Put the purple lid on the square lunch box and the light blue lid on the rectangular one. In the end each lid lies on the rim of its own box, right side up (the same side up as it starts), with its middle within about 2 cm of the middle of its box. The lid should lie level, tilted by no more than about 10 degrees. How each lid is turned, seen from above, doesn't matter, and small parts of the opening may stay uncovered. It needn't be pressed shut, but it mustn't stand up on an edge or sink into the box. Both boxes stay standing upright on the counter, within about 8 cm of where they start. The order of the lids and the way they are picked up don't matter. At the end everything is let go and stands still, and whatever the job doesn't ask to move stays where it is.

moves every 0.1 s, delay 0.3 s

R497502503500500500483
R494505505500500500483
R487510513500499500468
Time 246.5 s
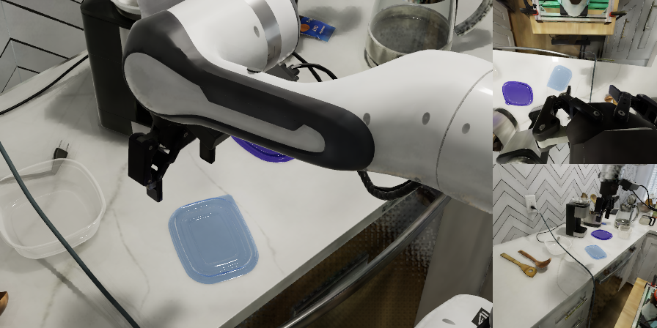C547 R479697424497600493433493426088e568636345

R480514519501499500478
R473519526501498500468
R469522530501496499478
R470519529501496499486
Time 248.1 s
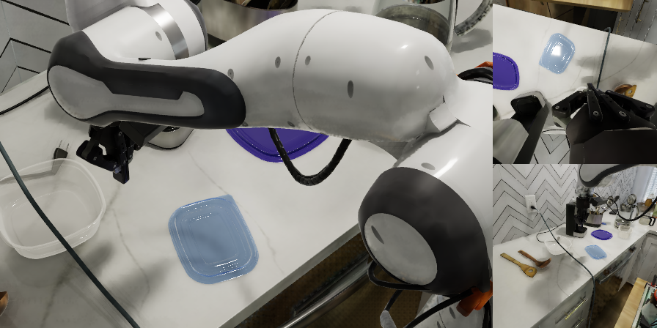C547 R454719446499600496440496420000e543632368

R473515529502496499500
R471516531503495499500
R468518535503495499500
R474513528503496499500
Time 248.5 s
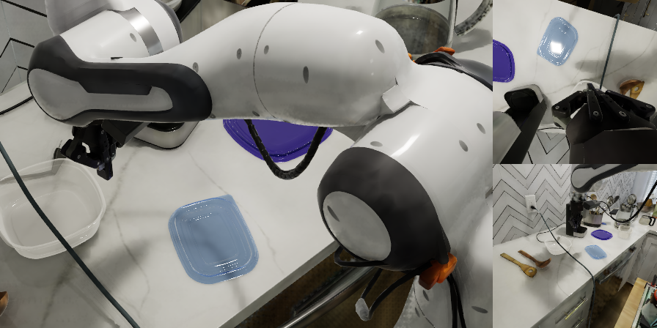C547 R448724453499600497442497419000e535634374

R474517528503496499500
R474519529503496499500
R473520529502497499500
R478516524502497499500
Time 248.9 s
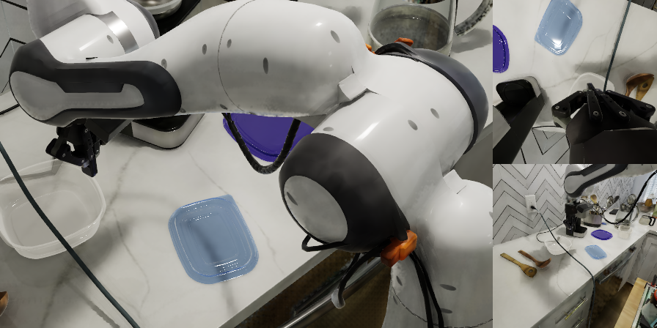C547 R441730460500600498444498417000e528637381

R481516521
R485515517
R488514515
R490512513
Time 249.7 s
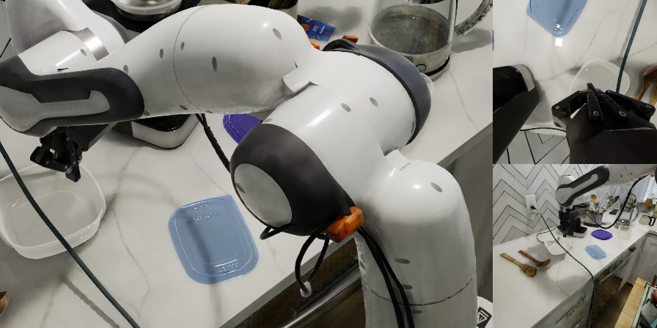C547 R433742467501600498446499416000e518642389

R496506507
R496506507
R497503506
R497501506
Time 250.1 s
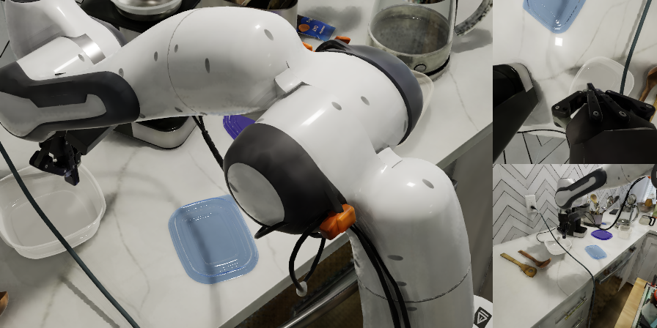C547 R432744468501600498446499416000e517643390

R498499505
R498498505
R498497505
R498497505
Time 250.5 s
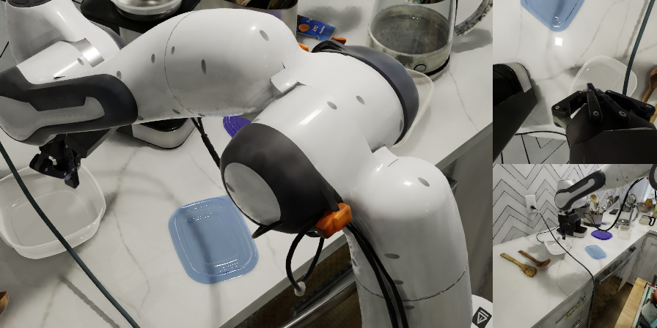C547 R432746468501600498446499416000e516644391

R498498504
R498498503
R499499502
hold
hold
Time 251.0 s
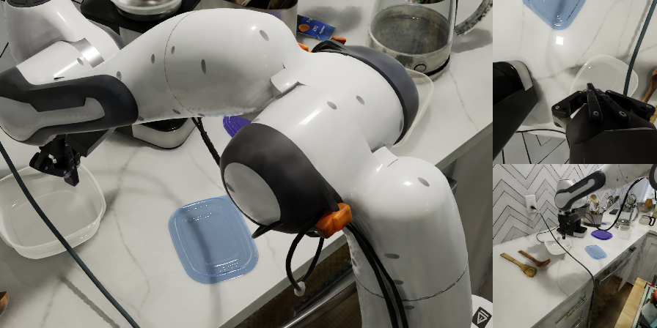C547 R432745469501600500447500415000e516644391

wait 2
R500506500
R500510500
R500517500
R501521500
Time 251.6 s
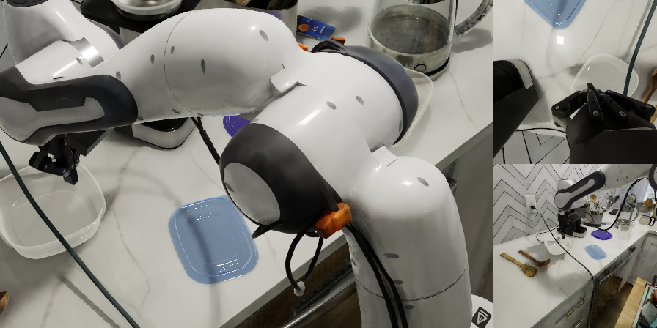C547 R431745469501600500447500415000e516644391

R505522501
R510521502
R517515505
R522508508
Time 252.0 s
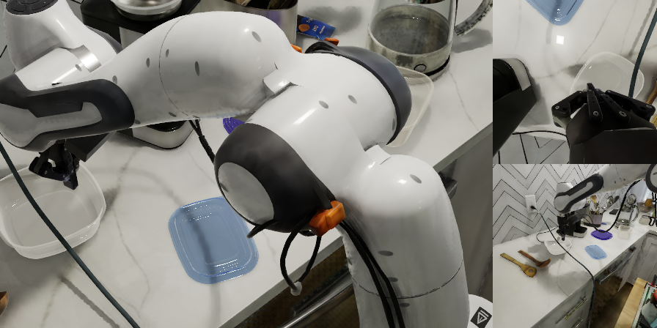C547 R430750470501600500447500415000e515645392

R526503510
R527500509
R528499508
R527498506
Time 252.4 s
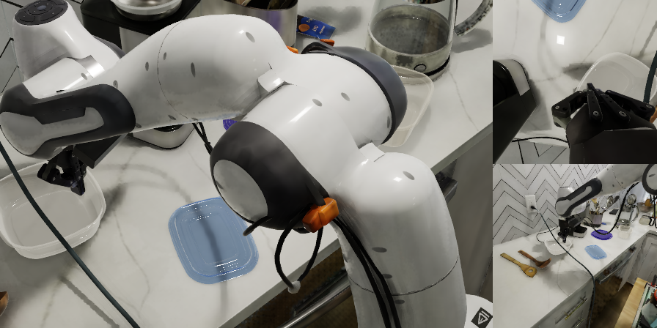C547 R434754473501600500447501415000e514646394

R522497501
R521496499
R519496498
R519496498
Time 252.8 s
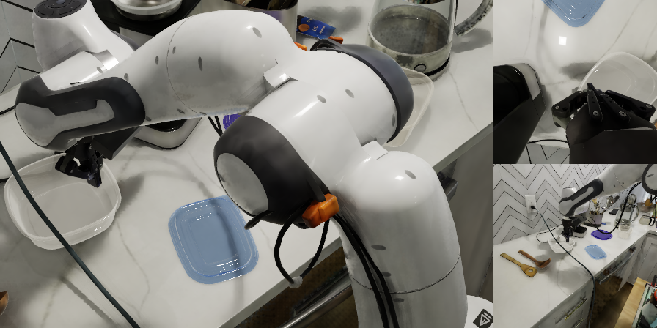C547 R439755478502600500447501415000e515646395

R517496497
R517496497
R516496497
R517496497
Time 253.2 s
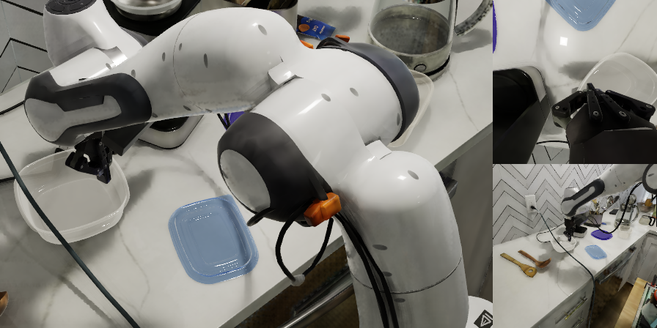C547 R443755479502600501448501415000e516646395

R517496497
R514496495
R511496493
R509496492
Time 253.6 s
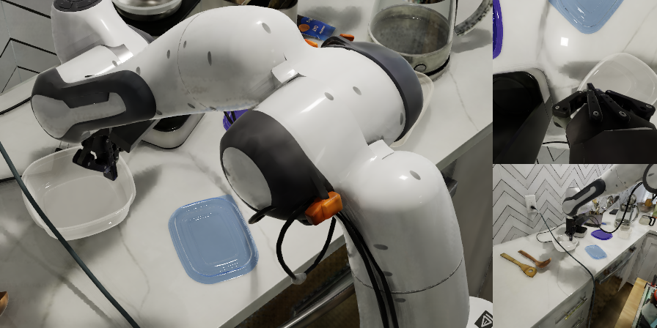C547 R445755481502600501448502415000e517645395

R508496491
R507496492
R505497494
R503498497
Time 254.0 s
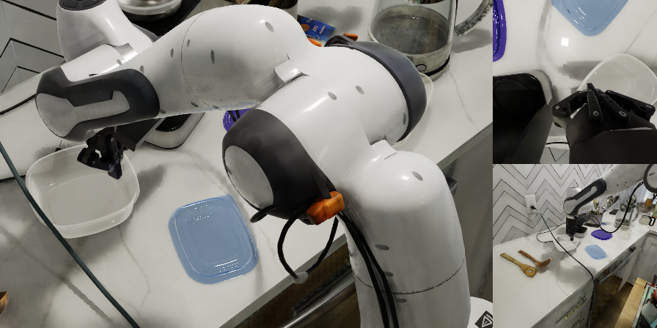C547 R446755481502600501448502415000e518645395

hold
hold
R499502501
R498501502
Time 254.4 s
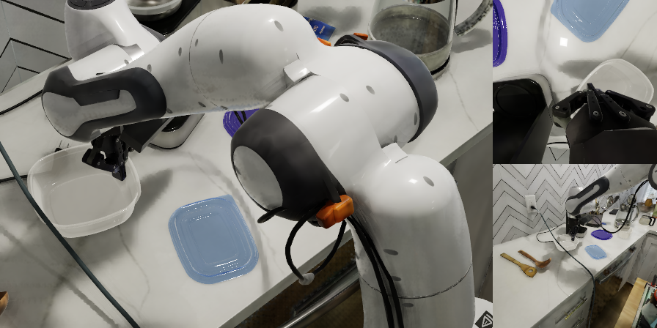C547 R448754479501600500447500415000e520643393

R498501502
R498501502
R498501502
R498501502
R498501502
R498501502
R498501502
R498501502
R498501502
R498500502
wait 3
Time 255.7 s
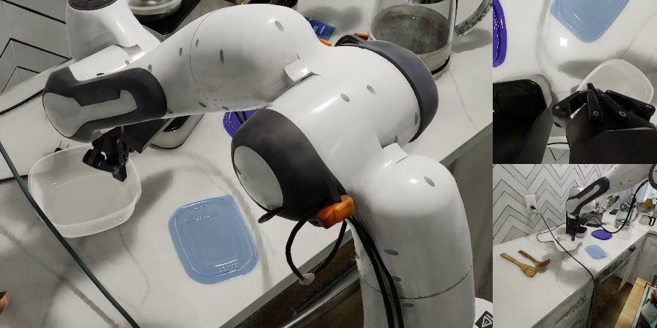C547 R448754479500600500447500415000e520643393

hold
hold
hold
R499496498
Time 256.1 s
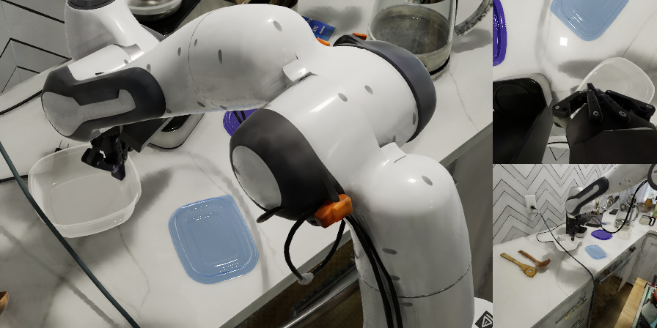C547 R448754480500600500447500415000e519644394

R498491497
R497479497
R496468495
R507459485499495500500
R518454475499489500500
R531466465499485499514
R540479457499483499508
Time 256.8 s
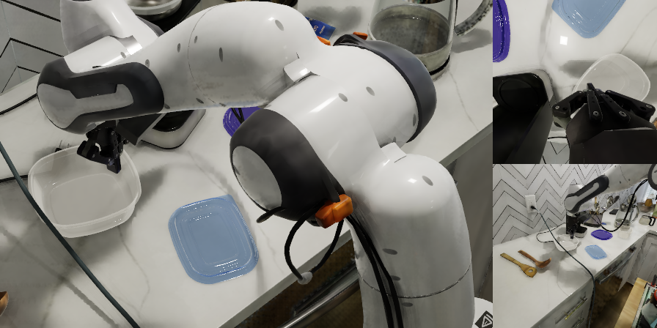C547 R446748481500600501448500415000e521642392

R544493454499483499505
R547501453499482499505
R547503454500482500509
R545504457501482501506
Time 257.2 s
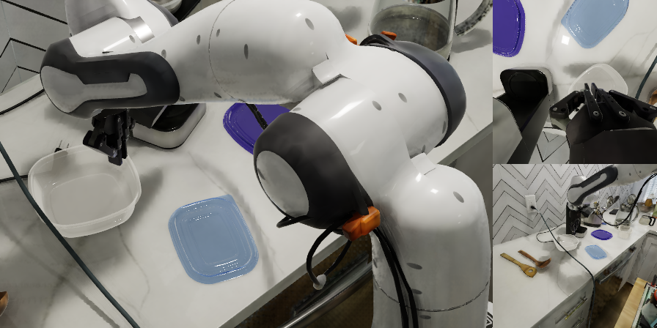C547 R452740473500600500463500407008e527638386

R545503457502482501508
R545503457502482501508
R544503459502483501506
R545503459502483502508
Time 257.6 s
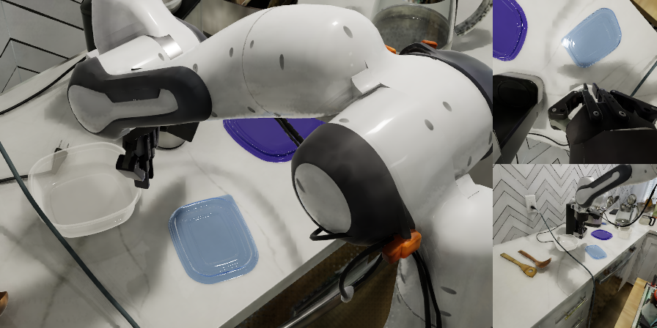C547 R463742463501600498481498402019e535634377

R545503460503482502508
R544503461503482502506
R544505460503482501500
R543508461503482501500
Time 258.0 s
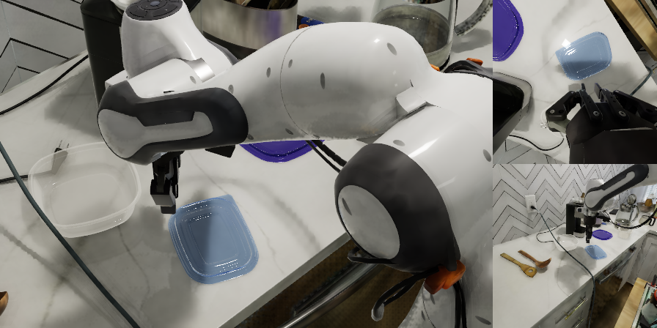C547 R473743453501600497498497400034e544632368

R540509463503483501500
R530507472503488502500
R522512478503489502500
R516516484503490502500
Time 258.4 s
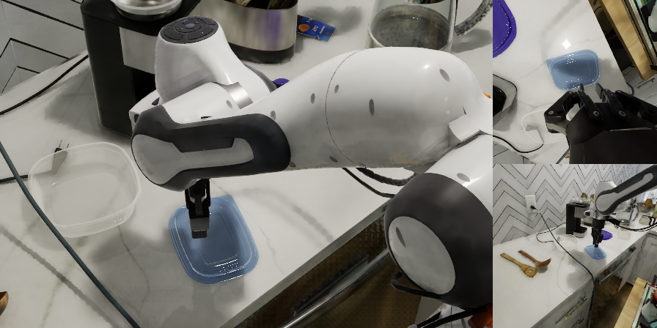C547 R484745443501600497516497401034e552632360

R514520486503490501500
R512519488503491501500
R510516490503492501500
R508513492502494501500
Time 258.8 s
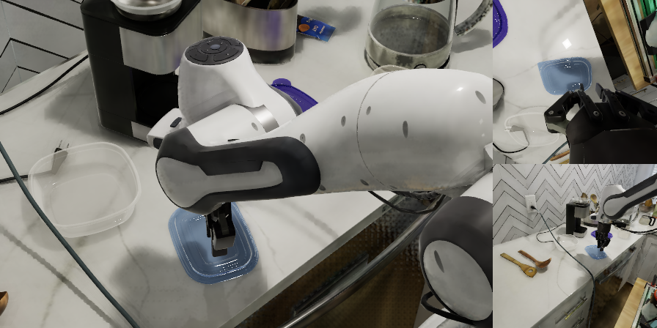C547 R488748438500600498526498403034e557633355

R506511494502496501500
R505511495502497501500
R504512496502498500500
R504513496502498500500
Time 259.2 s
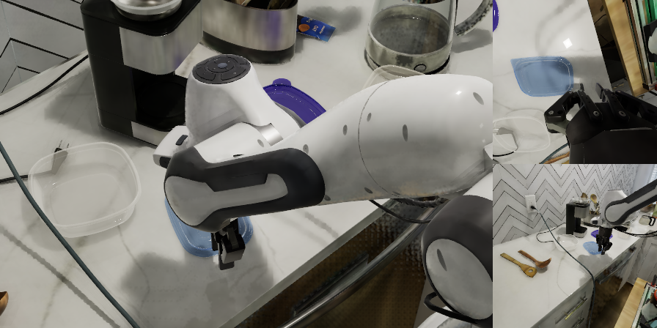C547 R490752437500600498531498405034e558633356

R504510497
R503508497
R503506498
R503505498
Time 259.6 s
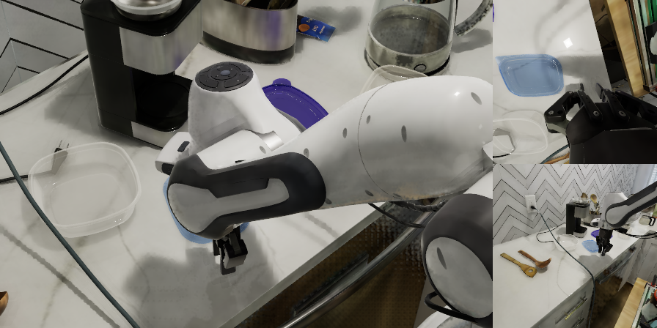C547 R490754436500600498532498405034e558633356

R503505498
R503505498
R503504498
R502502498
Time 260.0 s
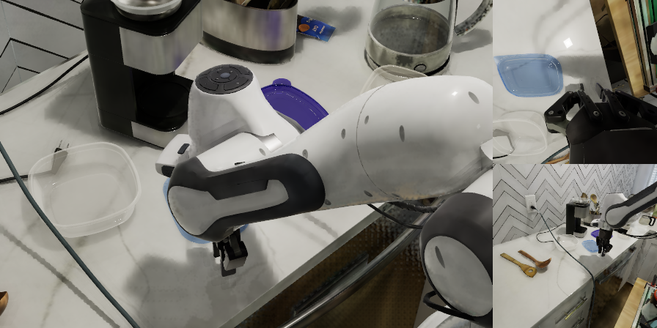C547 R490755436500600499533499405034e557633356

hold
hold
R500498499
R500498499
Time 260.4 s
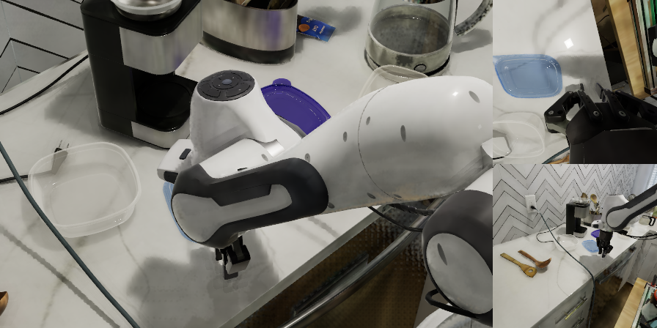C547 R491756436500600499534499406034e558633356

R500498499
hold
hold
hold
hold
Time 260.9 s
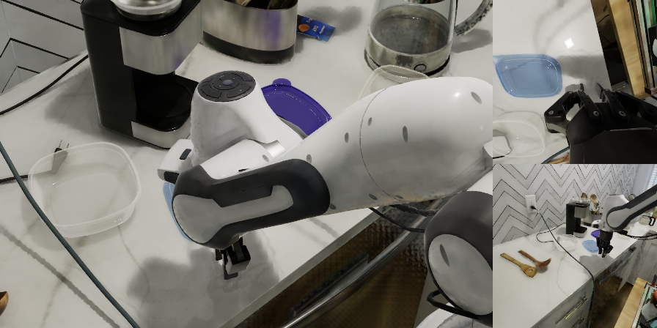C547 R491756436500600500534500406034e558633356

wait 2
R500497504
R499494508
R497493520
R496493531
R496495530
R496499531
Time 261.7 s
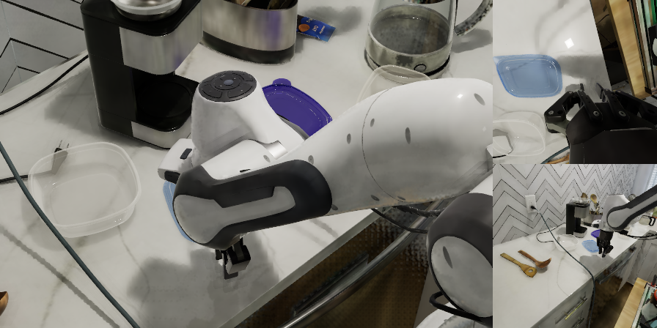C547 R491755437499600500533501406034e558633356

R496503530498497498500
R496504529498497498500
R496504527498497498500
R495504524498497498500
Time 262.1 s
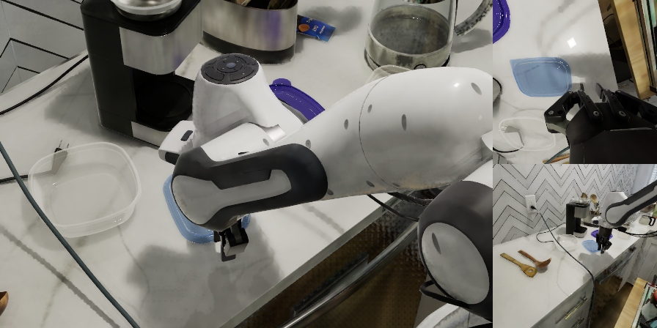C547 R490753444498600502532502405034e556632359

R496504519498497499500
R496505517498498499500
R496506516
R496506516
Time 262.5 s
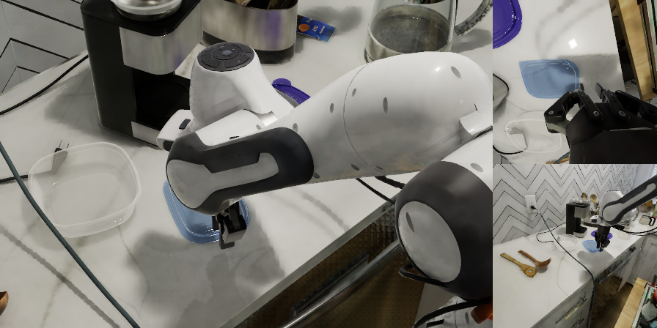C547 R489753449499600502533502405034e553632363

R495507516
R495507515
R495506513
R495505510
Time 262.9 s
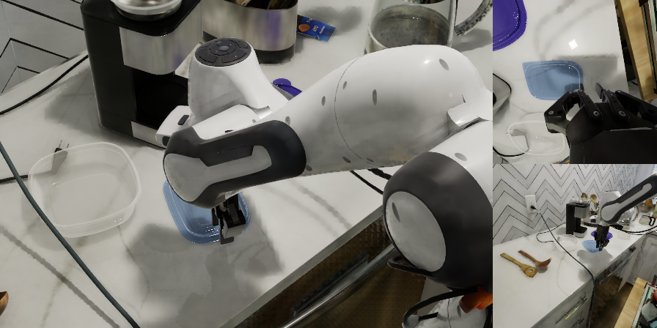C547 R489754451500600501533501405034e551632365

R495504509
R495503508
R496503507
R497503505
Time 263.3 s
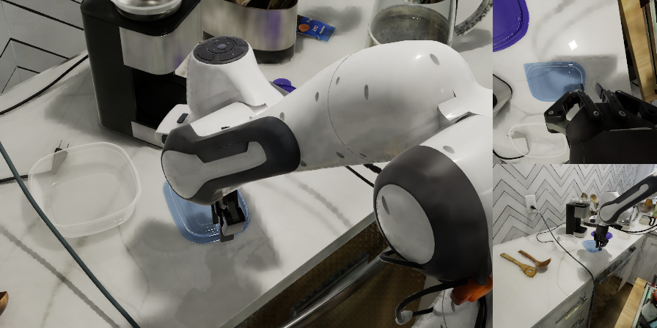C547 R489755453500600501533501406034e549632367

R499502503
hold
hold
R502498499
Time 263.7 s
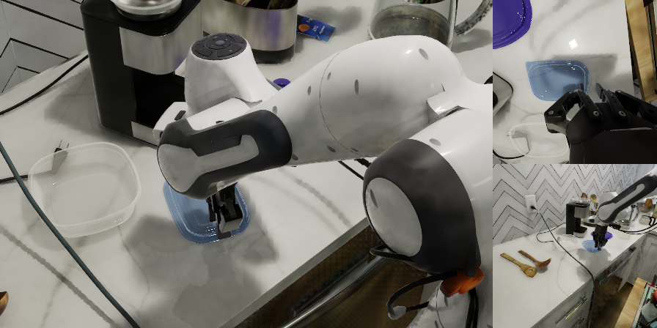C547 R488756454500600500534500406034e548632369

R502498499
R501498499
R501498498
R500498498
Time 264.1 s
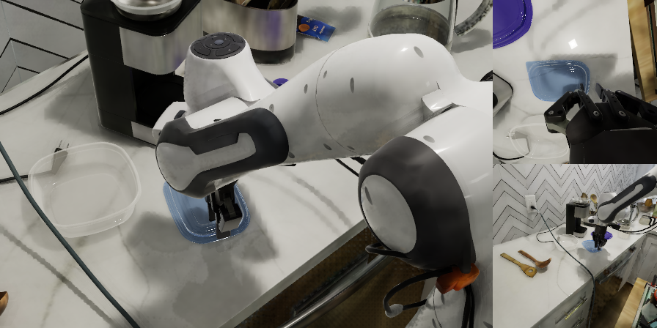C547 R488756455500600500534500406034e547632369

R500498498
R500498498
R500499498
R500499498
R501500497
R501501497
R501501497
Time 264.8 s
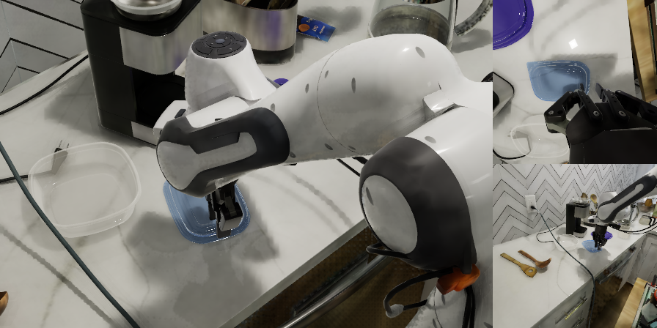C547 R488755455500600500534500406034e547632369

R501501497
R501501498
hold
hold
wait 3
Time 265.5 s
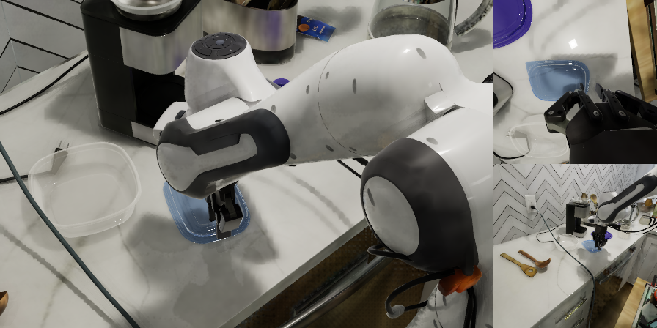C547 R488756454500600500534500406034e548632369

R500503501
R500506501
R500507502
R500509502
R499511504
R498513504
R498515505
R498516505
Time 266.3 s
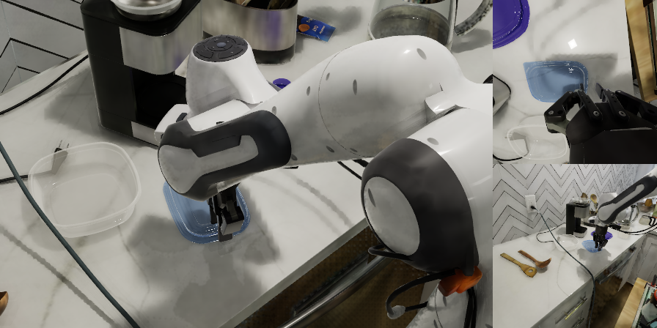C547 R489757454500600499534499406034e548632369

R498516505
R497516506
R497516506
R497516506
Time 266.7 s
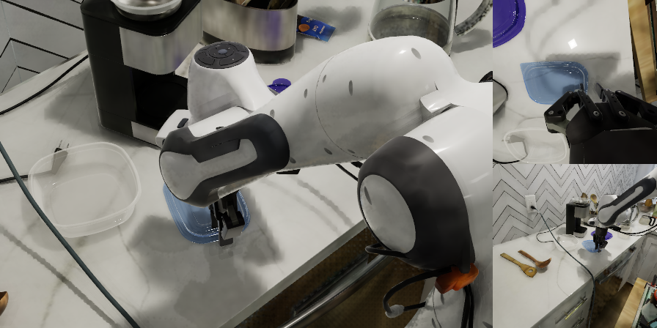C547 R489759453500600499534500406034e547632370

R500500500
R500500500
hold
hold
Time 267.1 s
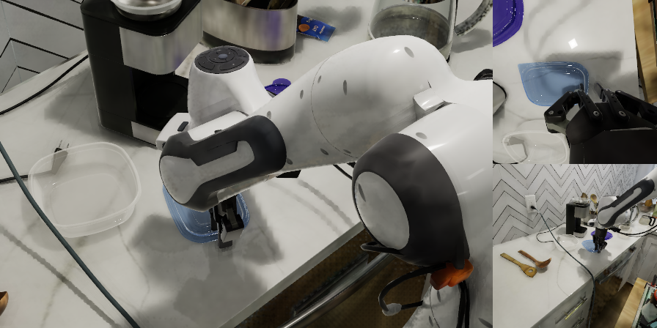C547 R489760454499600500533500406034e546632370

R500500500500500500467
R500500500500500500467
R500500500500500500470
R500501500500500500480
R500501500500500500489
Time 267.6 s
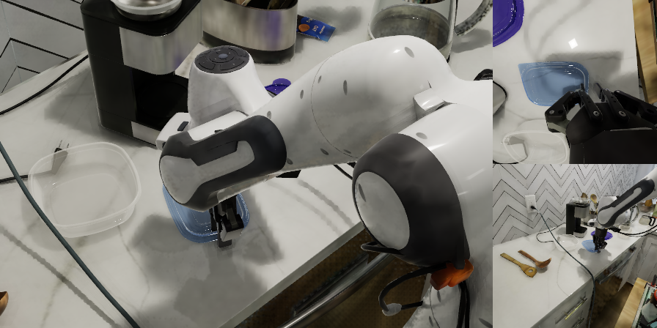C547 R489760454499600500533500406021e546632370

R500501500500500500492
R500501500500500500492
R500501500500500500492
hold
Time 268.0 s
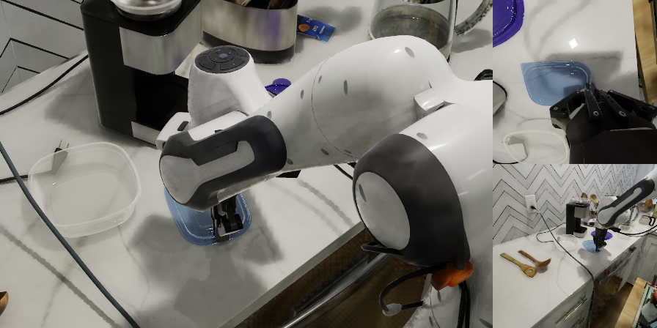C547 R489760454499600500533500406009e547632370

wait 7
R500496500
R500492500
R502480501500501500492
R503469502500502500492
R513457509500507499492
R523448518500512499492
R533453526500515499492
R539462530500516498492
R542471531500516498492
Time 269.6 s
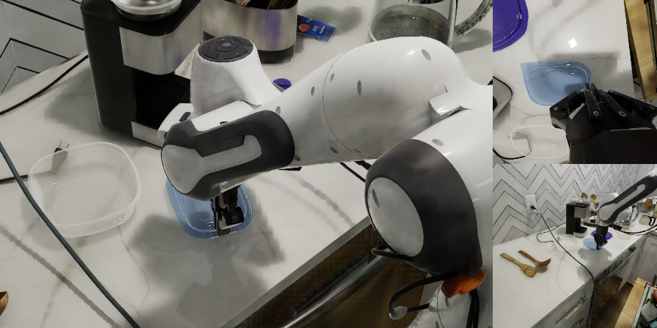C547 R490753455498600500529500404009e550632367

R530481523500511497492
R529484523500511497492
R531485525500512497492
R536485530500514497492
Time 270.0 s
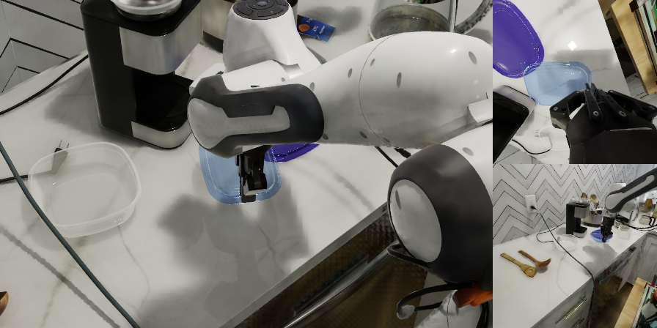C547 R501745463497600500516500401009e554632364

R530487525500511497492
R531488527499511497492
R532488529499512496492
R537487533499514496492
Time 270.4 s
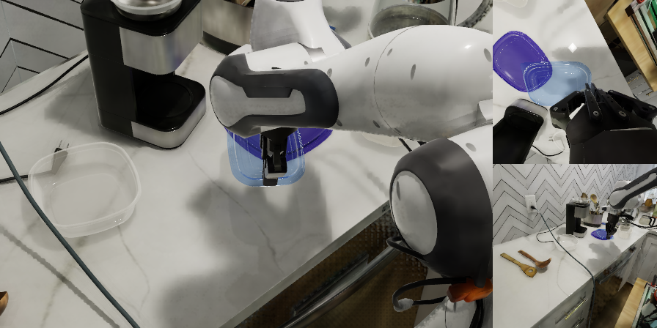C547 R510742468497600501505501400009e554632365

R530489527499511496492
R531490528499511496492
R533489530498512496492
R537488533498514496492
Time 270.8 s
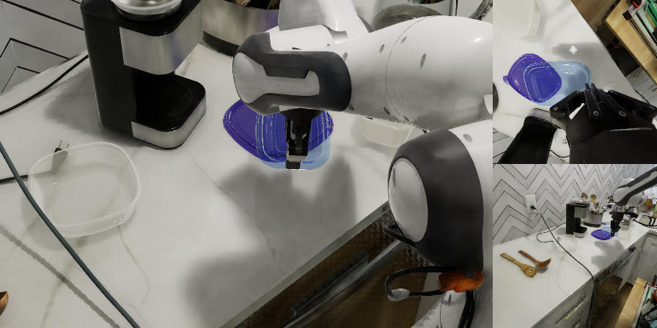C547 R519740475497600501494501400009e554632366

R530489528498511497492
R530490529498511497492
R531489530498512497492
R535488533498514498492
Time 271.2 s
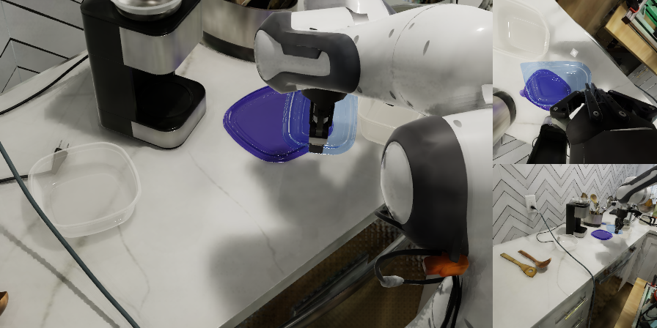C547 R528738481498600501484501401009e553632369

R526490527498511498492
R527491528498512499492
R527492529498512499492
R529492530498513499492
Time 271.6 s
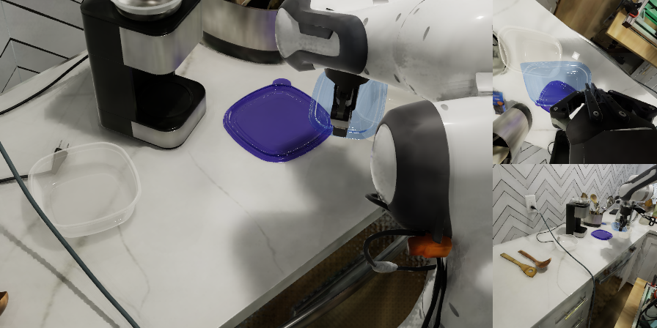C547 R538736488499600502474501404009e552633373

R524493526498510499492
R520497523498510499492
R516500521498509499492
R515502519497508499492
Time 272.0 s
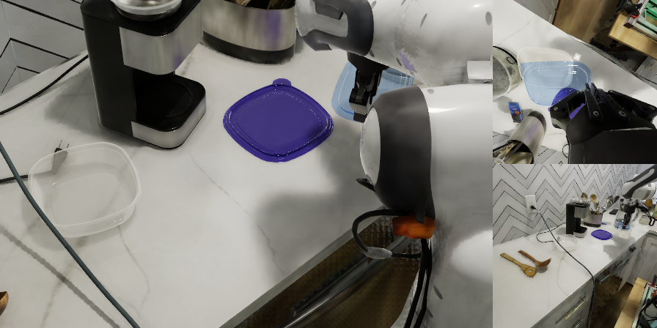C547 R546734494499600502464502407009e550633377

R513502518498507499492
R511501516498506499492
R507502513498505499492
R504503511498504500492
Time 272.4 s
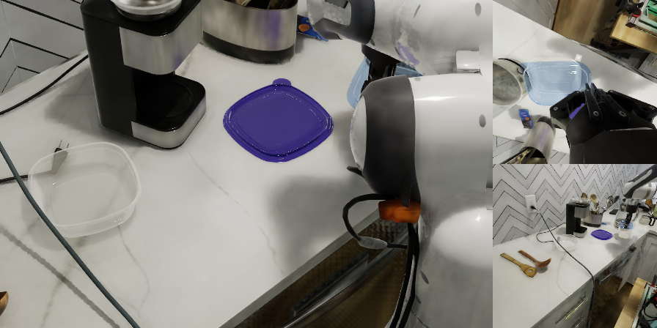C547 R551736498500600501458501409009e548634381

R502505510499504500492
R502505510499503500492
R502504510499503500492
R502502510
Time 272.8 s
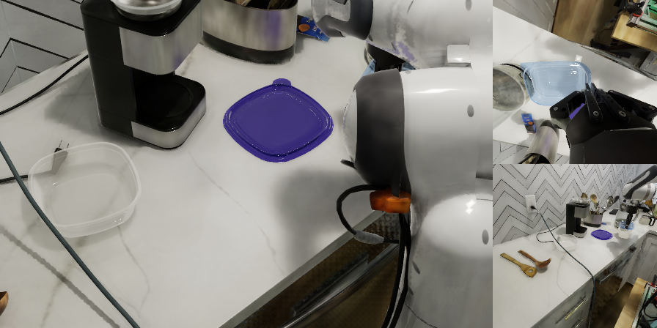C547 R553738499500600500456500410009e547635384

R501500511
R501498511
R501497511
R501497511
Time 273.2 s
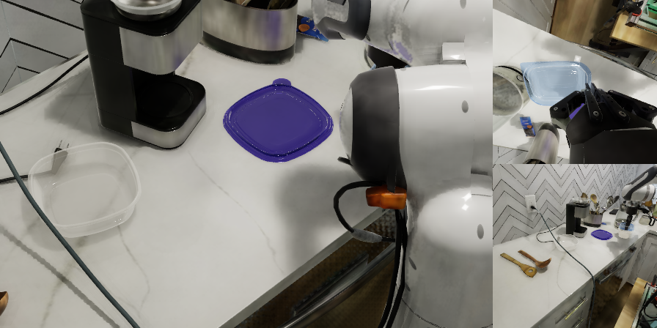C547 R553739499500600499455499411009e547635385

R501497510
R500498509
R499499506
R499500503
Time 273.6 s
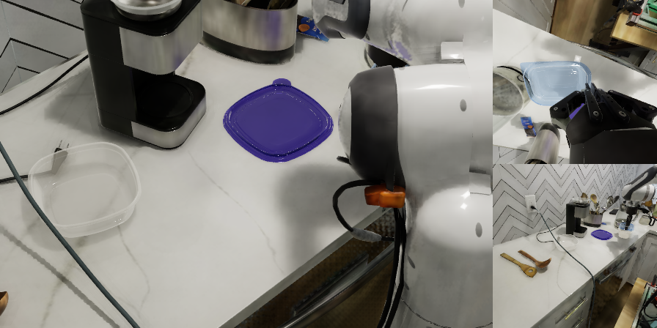C547 R553739500500600500454500411009e546635386

hold
R499499498
R499499497
R499498497
